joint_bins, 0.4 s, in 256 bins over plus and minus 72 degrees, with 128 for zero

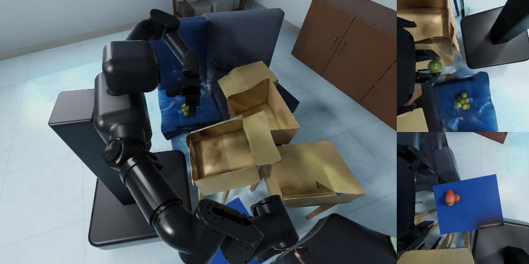R joints 61 -115 -26 -87 59 -56 10, 352 -483 215, 0 0 -100, -3 100 0, 105. L joints 75 123 53 -125 -27 -37 -59, 297 193 258, 1 -1 -100, 31 95 -1, 36. Camera 110 -566 1126, 17 57 -80, 96 -28 0

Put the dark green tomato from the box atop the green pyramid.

128 128 128 128 128 128 128 255 127 108 125 146 87 94 162 80
